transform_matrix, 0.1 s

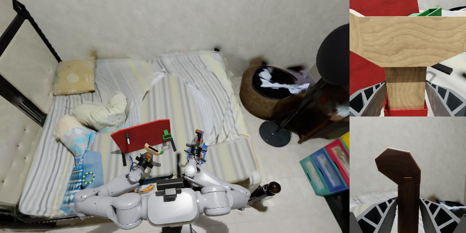R 432 -221 426, 91 -41 11, -41 -91 -1, 24. L 417 155 220, 83 -37 -41, -50 -83 -26, 44. Camera -106 -20 1524, 55 -4 -84, -10 -99 -2
right matrix: -0.099 -0.407 0.908 0.432 0.035 -0.914 -0.405 -0.221 0.994 -0.009 0.105 0.426; gripper: 0.024
left matrix: 0.246 -0.502 0.829 0.417 -0.422 -0.826 -0.374 0.155 0.873 -0.258 -0.415 0.220; gripper: 0.044

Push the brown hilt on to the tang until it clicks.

right matrix: -0.089 -0.415 0.905 0.435 0.032 -0.910 -0.414 -0.225 0.996 -0.008 0.094 0.422; gripper: 0.000
left matrix: 0.245 -0.502 0.830 0.417 -0.422 -0.825 -0.374 0.155 0.873 -0.259 -0.414 0.220; gripper: 0.000
